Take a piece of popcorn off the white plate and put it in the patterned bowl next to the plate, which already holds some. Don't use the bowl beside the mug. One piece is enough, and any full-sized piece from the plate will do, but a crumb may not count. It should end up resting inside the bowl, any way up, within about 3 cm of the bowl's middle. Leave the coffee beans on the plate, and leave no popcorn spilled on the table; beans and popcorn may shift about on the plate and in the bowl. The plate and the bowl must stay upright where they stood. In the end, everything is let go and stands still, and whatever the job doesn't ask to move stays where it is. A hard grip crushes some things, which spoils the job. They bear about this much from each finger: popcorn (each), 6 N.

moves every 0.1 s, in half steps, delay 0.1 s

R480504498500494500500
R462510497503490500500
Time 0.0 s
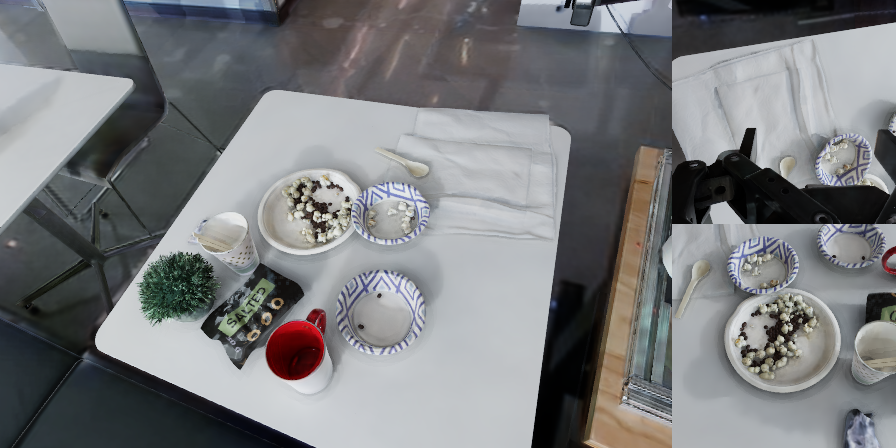C554 R578591384496597478449479417088e660505313

R434518494504482502500
R413524494504476502500
R421522494501478502500
R416524498501476502500
R412522502503474503500
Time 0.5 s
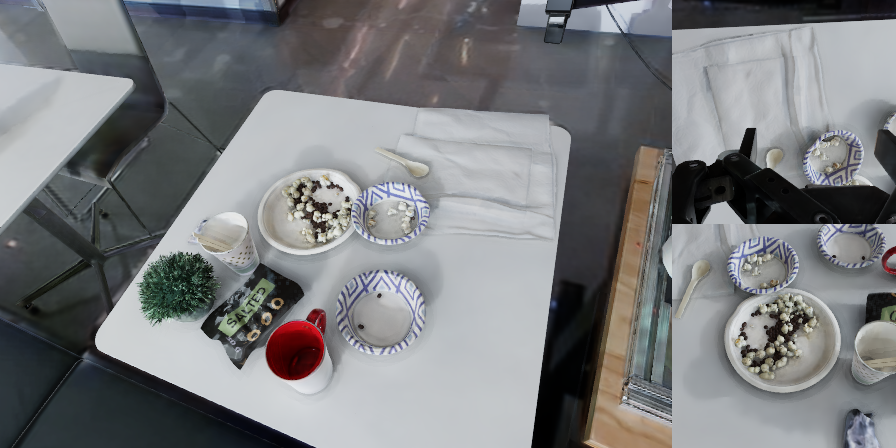C554 R567595382498598481459482411088e655503317

R403522501503472503500
R396524499503472503500
R392528500501472502500
R393530501501472502500
R394532503501470502500
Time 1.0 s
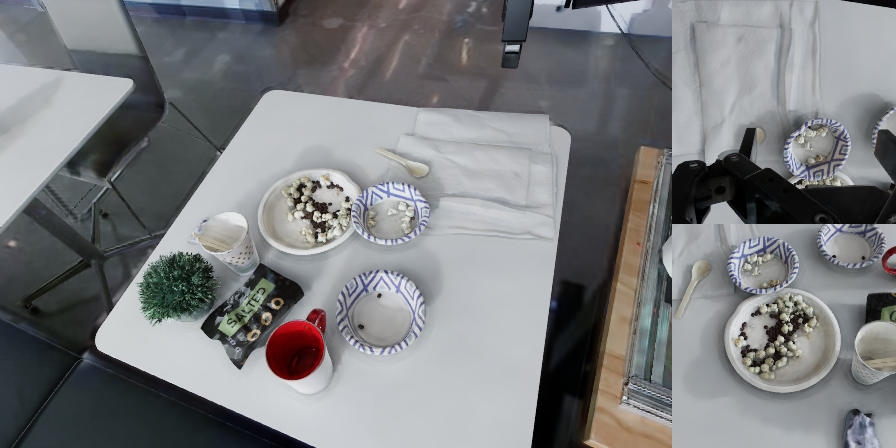C554 R551600381500599484474485405088e645500324

R392534503501470502500
R393534501503470503500
R393536501503470503460
R393538501503470503460
R393538501503472503460
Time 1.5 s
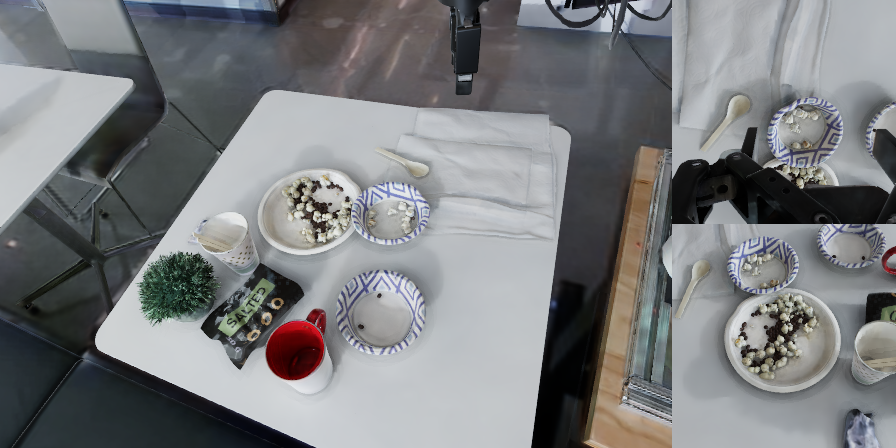C554 R535607379501599488492488401075e630499330

R393540501501472502460
R392542500501472502469
R392542500503472503479
R392544500503470503489
R392544500503470503500
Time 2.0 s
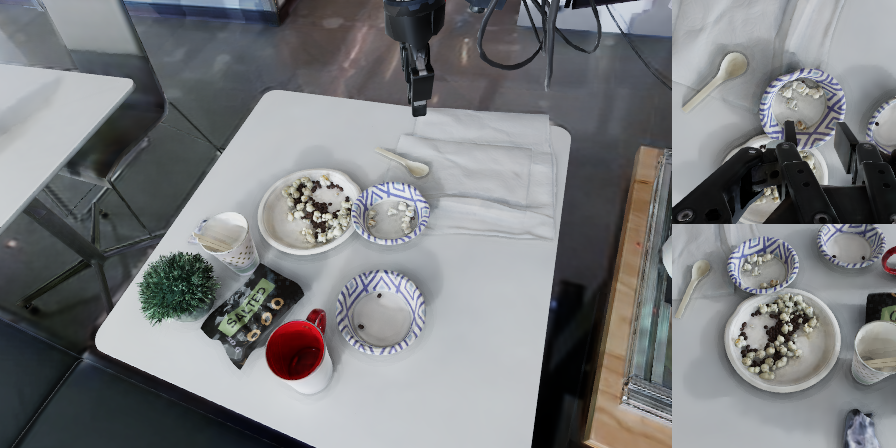C554 R517615378502600491511491401034e613501335

R393544499501470504500
R392546500501472504500
R392548500503472503500
R393550501503472503500
R392552500503470503500
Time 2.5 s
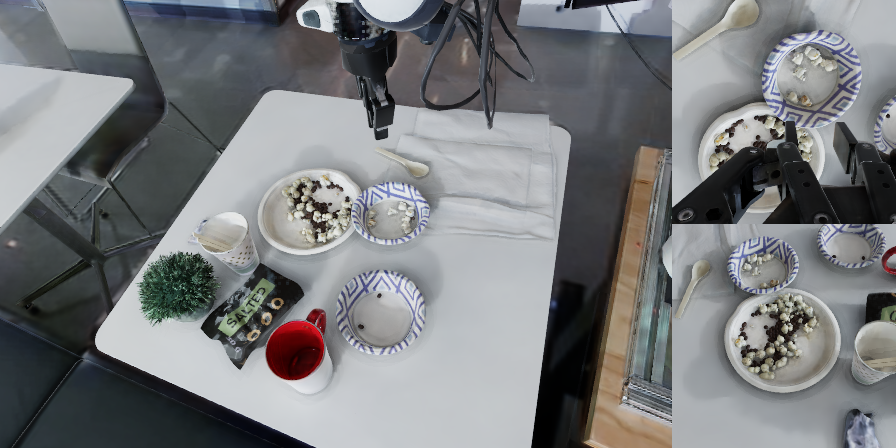C554 R503623377502600494526494404034e600505337

R392552500503470503500
R395552500503470503500
R394554503504470502500
R394556503505470503500
R396556505505470503500
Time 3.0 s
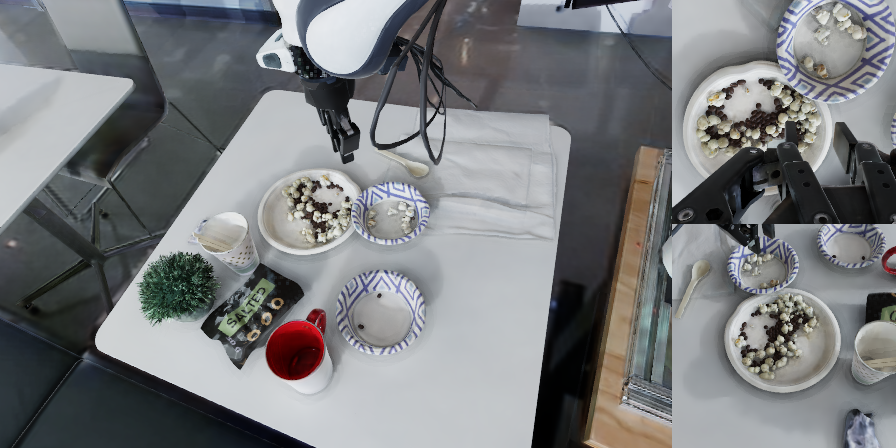C554 R487632375502600496542496410034e586512340

R397558506505472503500
R397558506507474502500
R398558508507476502500
R398560508505482503500
R403560507504488502500
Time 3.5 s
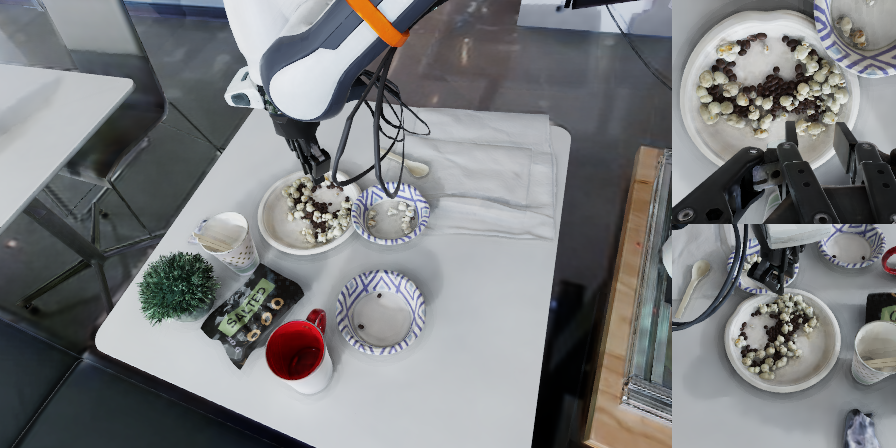C554 R473643373501600498554498416034e574522342

R414552508504492502500
R425546509503494500500
R435538509
R444530507
R454522506
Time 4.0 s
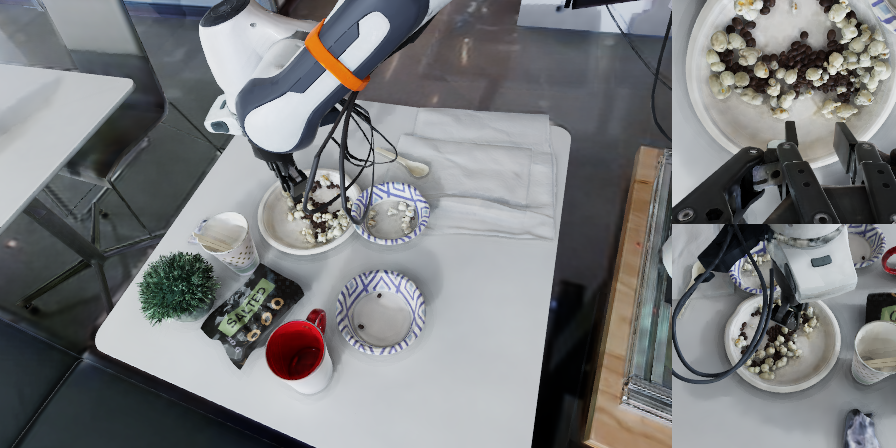C554 R462652373500600499556499417034e565532343

R465514505
R470512504
R474510503
R474510503
R476512502
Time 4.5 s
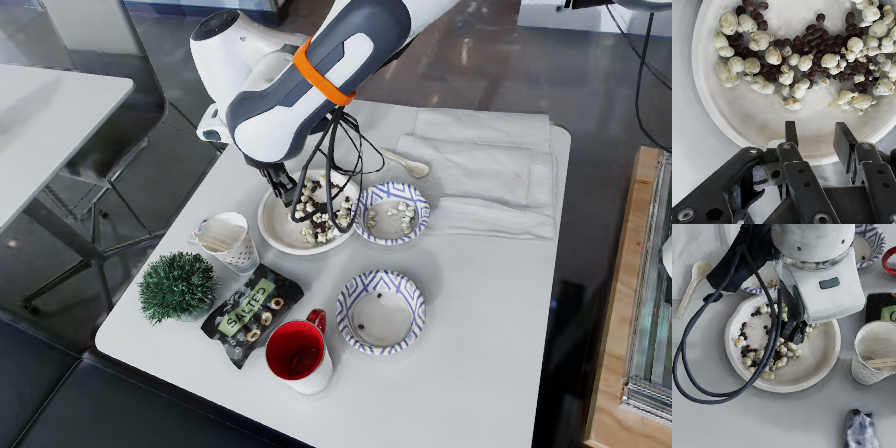C554 R457655373499600499557500418034e562538343

R476512502
R480510504
R484506503
R487502503
R490498503
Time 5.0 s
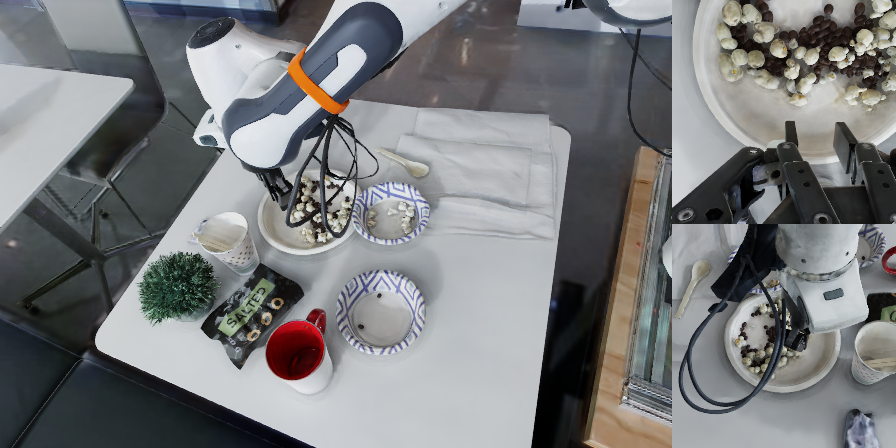C554 R456656373499600499557500418034e560540344

R490498503
R491498502
R493498503
R494500502
R496502501
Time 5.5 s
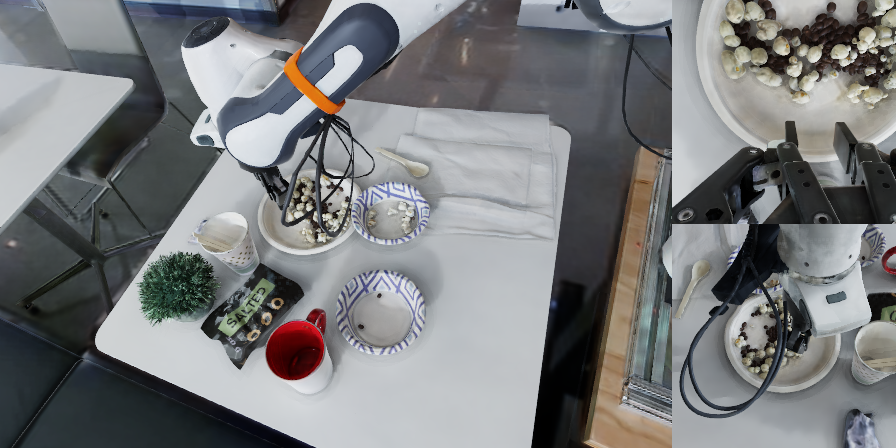C554 R455656374501600499558499418034e560541344

hold
hold
hold
hold
hold
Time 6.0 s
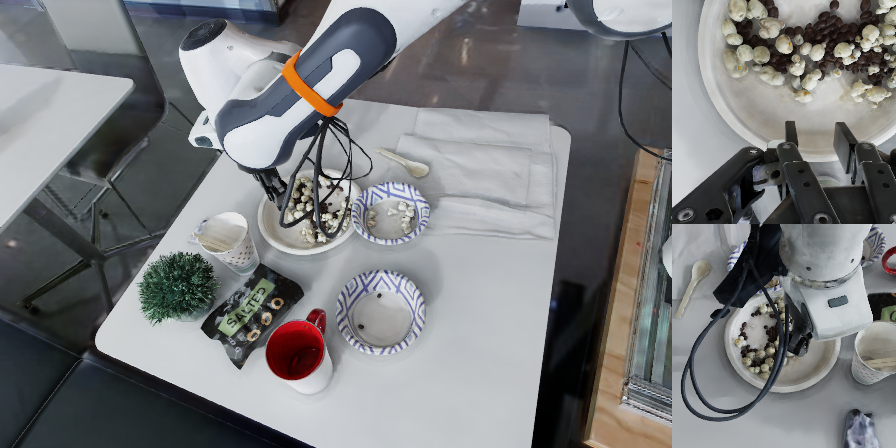C554 R454656374501600500557499418034e559542344

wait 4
R500518500
R498540501
R497558503
R493566503
R487558506
R485550507
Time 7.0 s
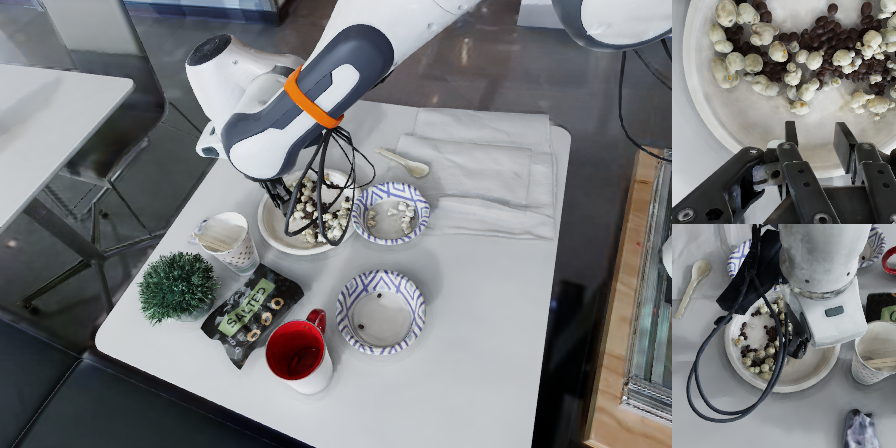C554 R456664373503600499557498418034e558545344

R486540508501500507500
R486530508501500507500
R489526509
R492524509
R495520509
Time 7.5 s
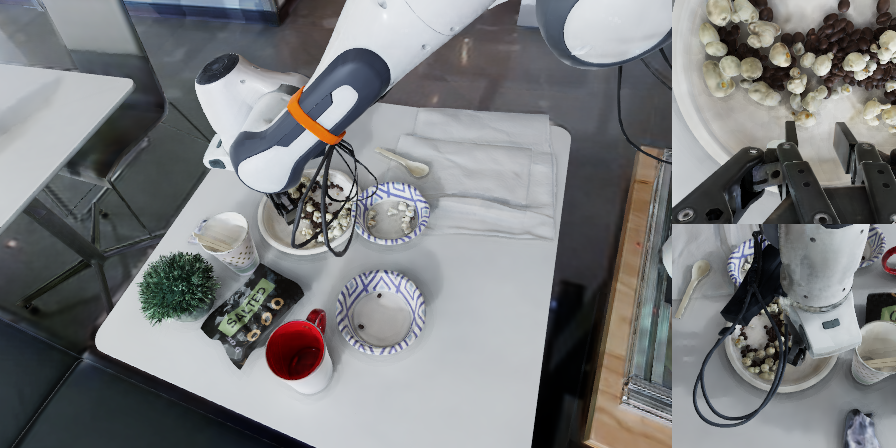C554 R456669373503600500557498418034e556548344

R495520509
R498520510
R498518510
R498516510
R496512508
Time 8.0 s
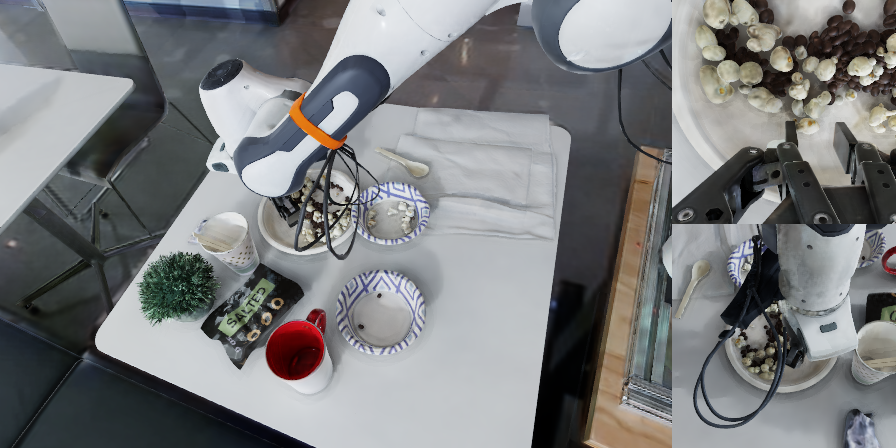C554 R456672374502600500557498418034e556549345

R496510508
R495508507
R495506507
R498506504
R501506502
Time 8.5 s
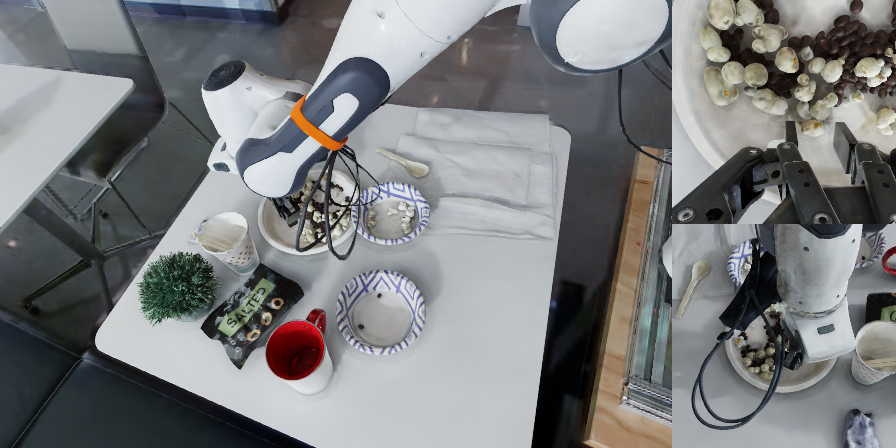C554 R455672375501600500557500418034e556550345

R503502500
R503500497
R503498497
R503498497
R503498497
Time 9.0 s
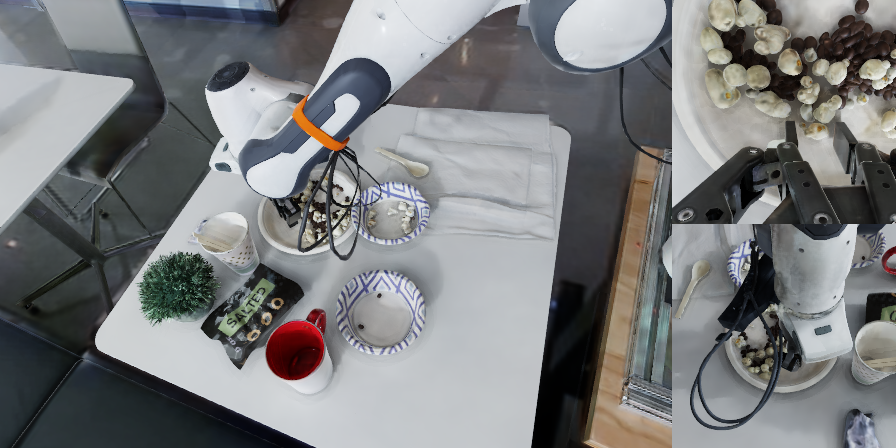C554 R455673375500600500557500418034e556550346

R503498497
R503498497
R503498497
R504498499
R504498499499502498488
R504498499499502498488
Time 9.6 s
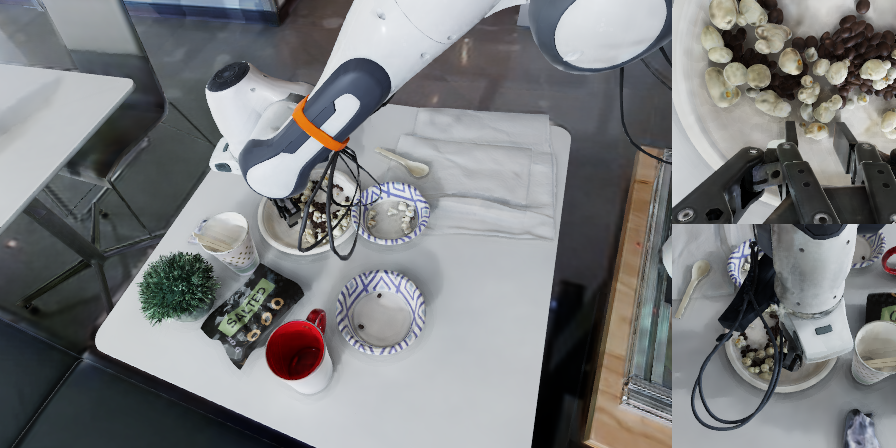C554 R455673375500600500557500418032e556550346

R503498500499502498490
hold
hold
hold
hold
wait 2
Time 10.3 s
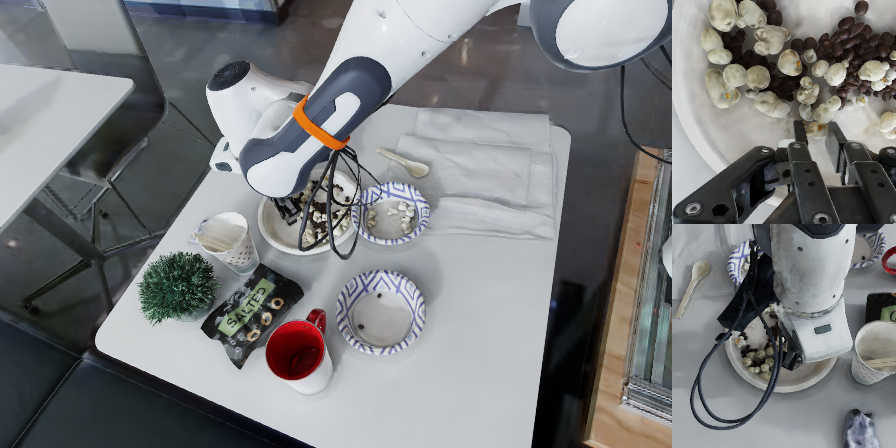C554 R456673375500600500557500418021e556550346

hold
R500488497
R500478497
R500458497
R503440497
R512426496
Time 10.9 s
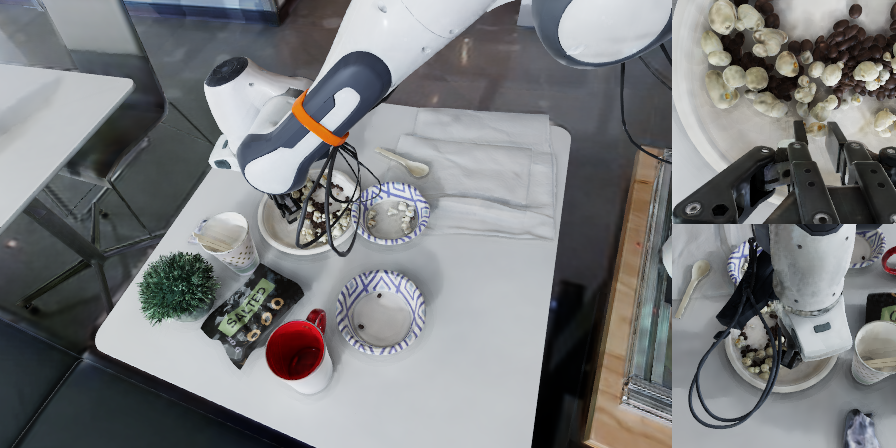C554 R456668375501600499557499418021e557547345

R522422495
R523442494
R520464496
R516484497
R512496498
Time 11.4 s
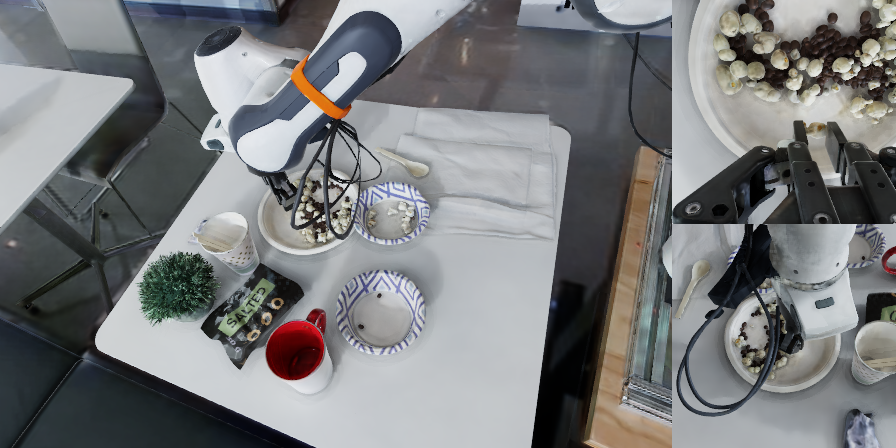C554 R458660375501600499557499418021e560541345

R507500499
hold
R498496501
R496494501
R496496501
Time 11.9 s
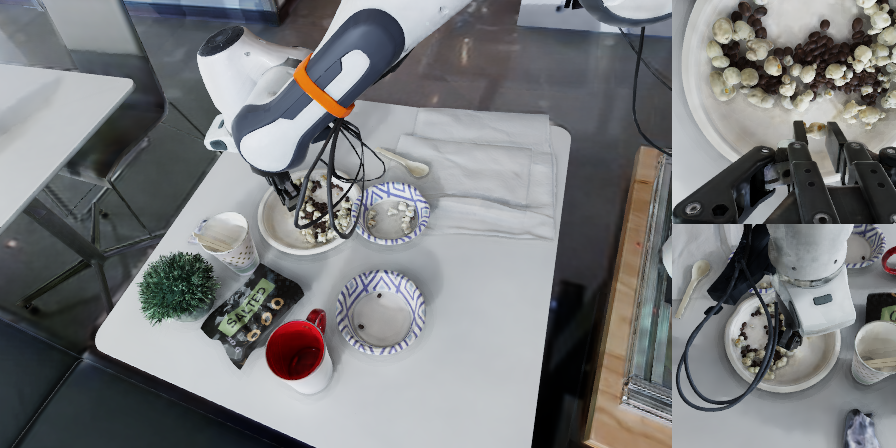C554 R459660374501600499557498418021e560540345

R496498501
hold
R498504501
R498504501
hold
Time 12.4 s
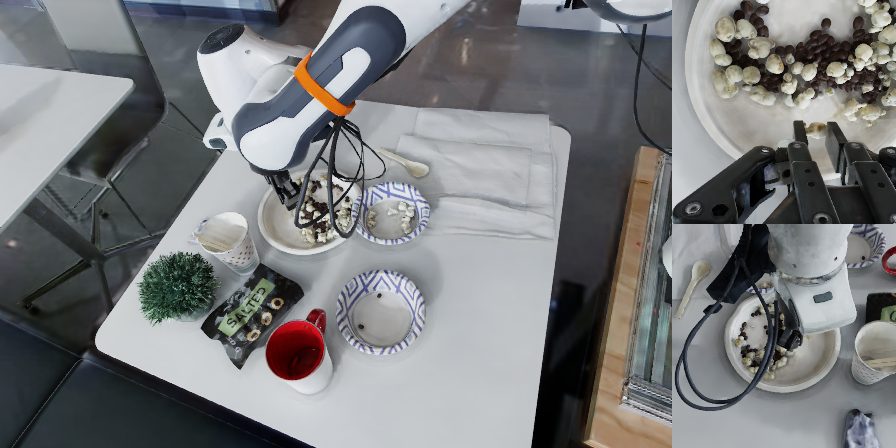C554 R459660374500600499557499418021e561539345

hold
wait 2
R517496496503504500500
R535494492503508500500
R566488486502514499500
R587480481502518499500
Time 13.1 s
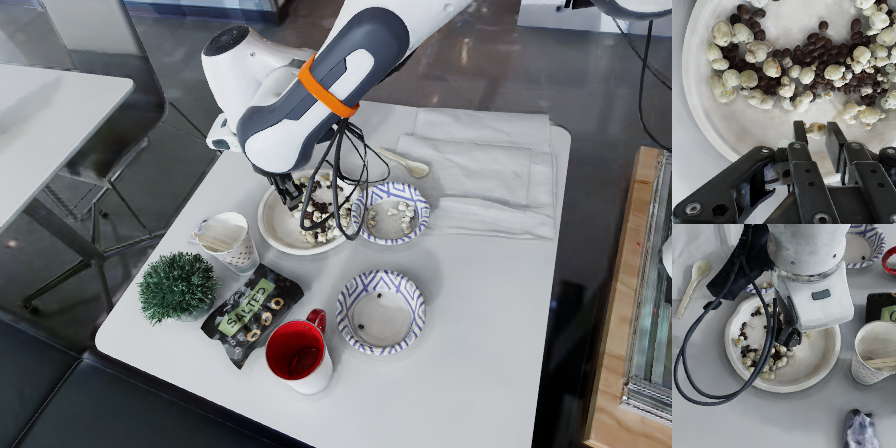C554 R461660374500600500554500416021e562537344

R583478482500516500500
R590474478500518500500
R596474476500520500500
R597478473499520498500
R603482471499522498500
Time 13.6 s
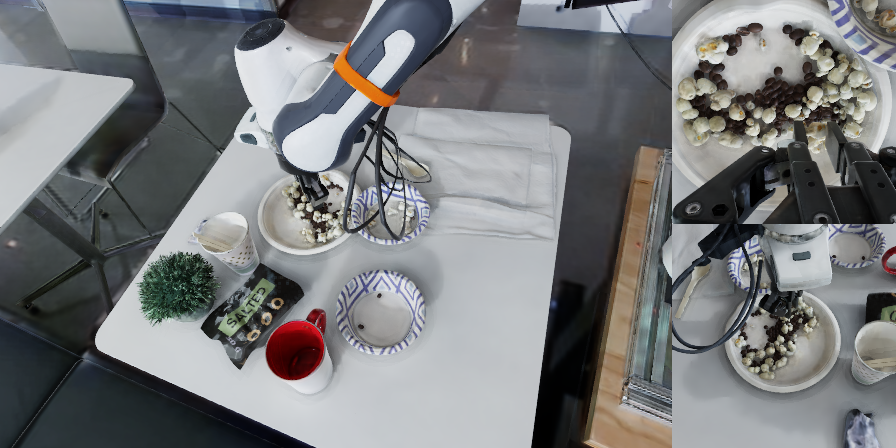C554 R477657371501600500544500410021e570526341

R604484470498522501500
R598486472498522501500
R600498471498522501500
R600506471498524501500
R591512473498522501500
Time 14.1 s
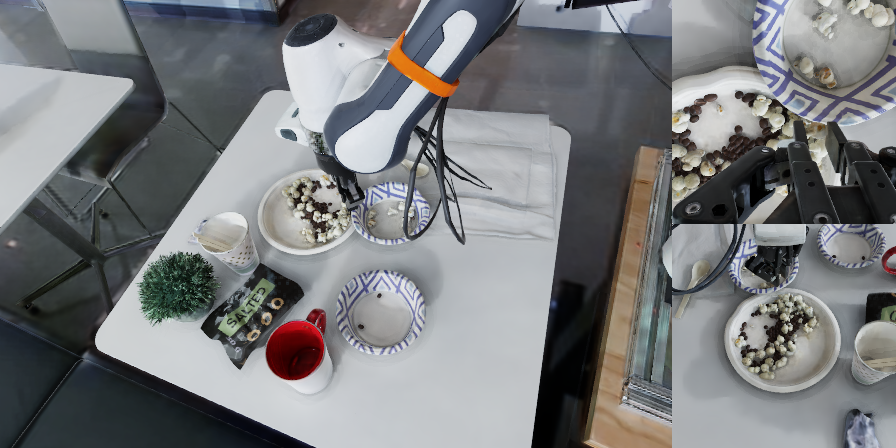C554 R493658368501600500532500405021e578518339

R578526476498516501500
R561534479498508501500
R544534485
R527534489
R514532492
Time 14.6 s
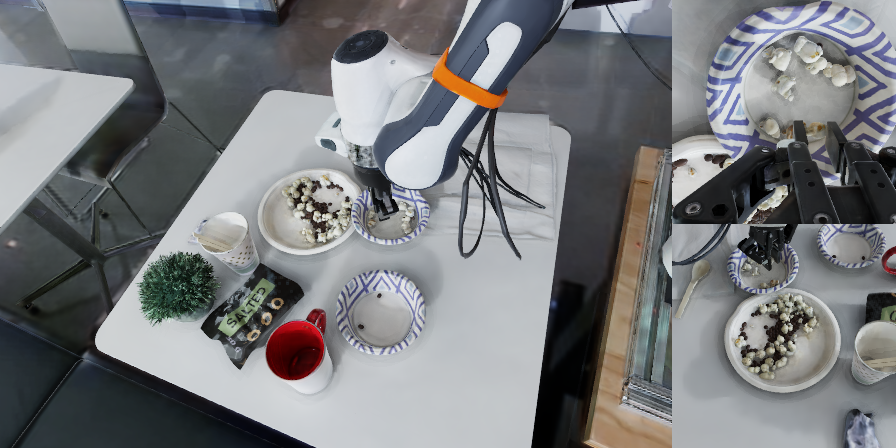C554 R505664365501600500527500404021e581515338

R505530493
R498528494
R495528497
R492530496
R491530495
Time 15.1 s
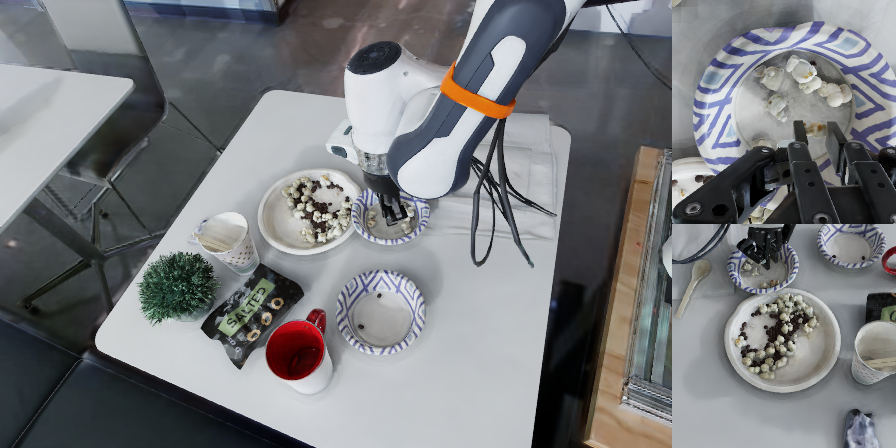C554 R507667365500600501526501403021e580516338

R489526496
R489524496
R488524494
R486520496
R486516496
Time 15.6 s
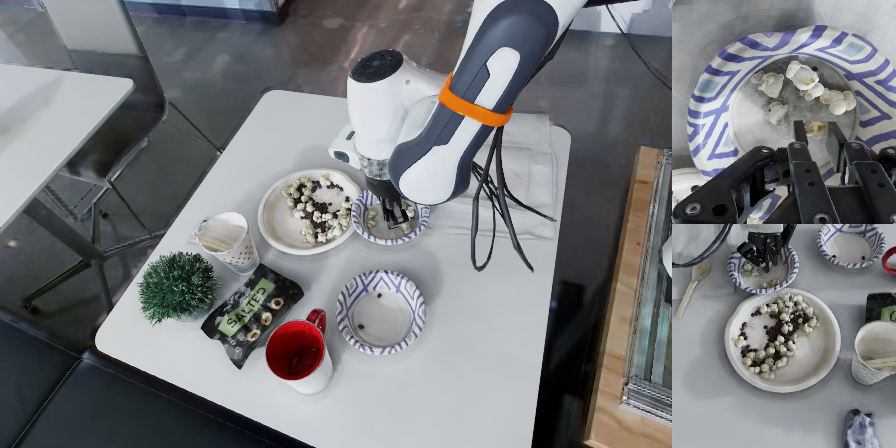C554 R508670365501600501526501403021e578517339

R486514496
R485510494
R485510494
R485510494
R485510497
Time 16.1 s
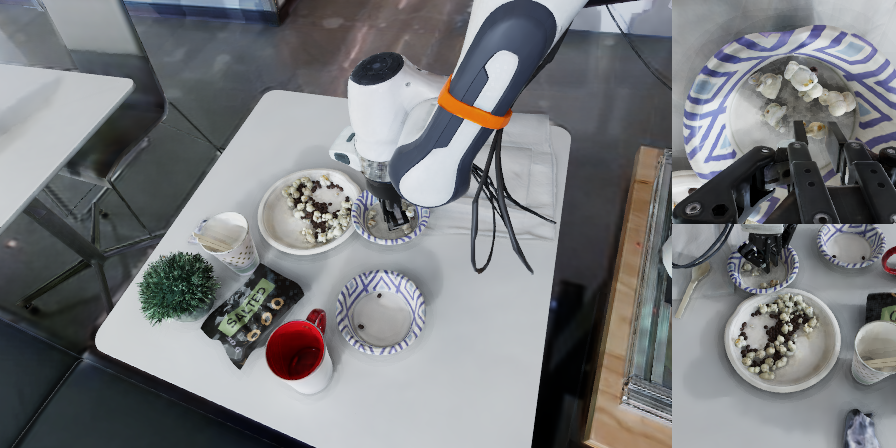C554 R508671364500600500525500403021e578518339

R487508500
R491506505
R495504507
R498500504
hold
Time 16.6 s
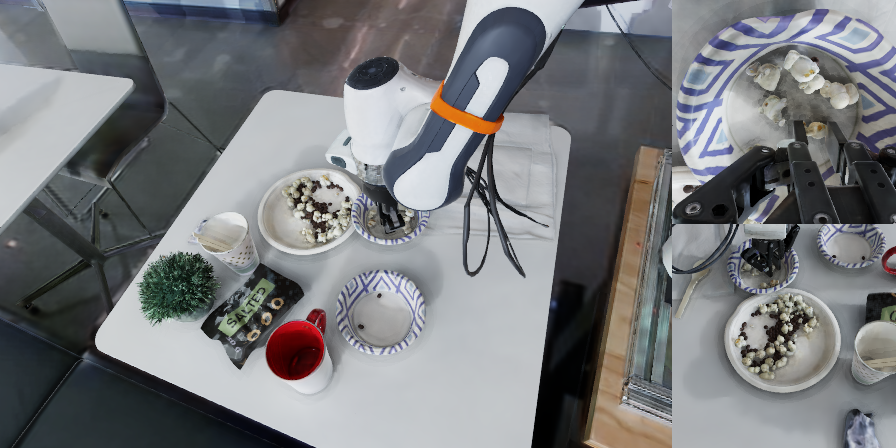C554 R506672364500600500526500403021e576519339

hold
R502498499
R503498497
R503498500
R503498500
R503498500
R503498500
R503498500
R502498499500500500509
R503498497500500500509
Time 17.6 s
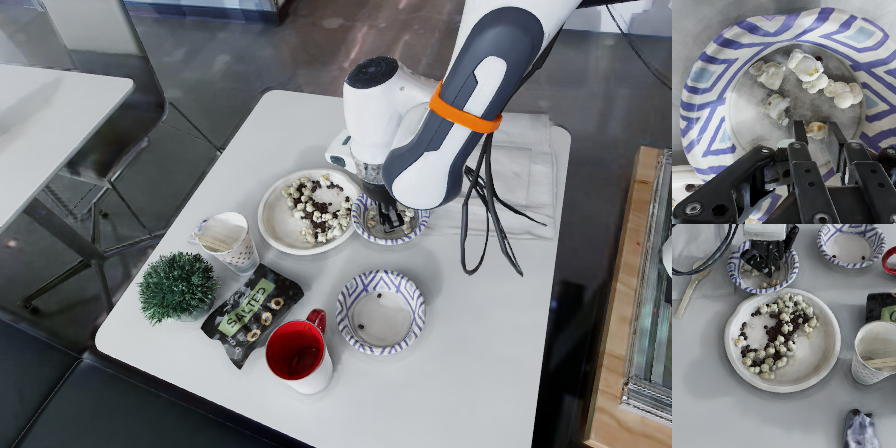C554 R506672364500600500526500404024e576519339

R503498497500500500507
R503498497
R503498497
R503498497
R503498497
R503498497
R503498500
R503498500
R503488500
R503480500
R503458500
R504442499
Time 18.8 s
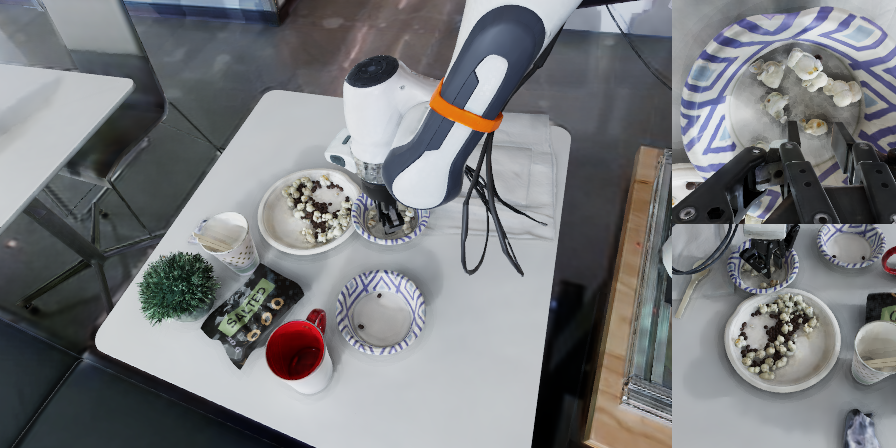C554 R506671364500600500526500404031e578517339

R509412498
R513390500
R524372498500500497540
R533362496503500497540
R545366495503500497540
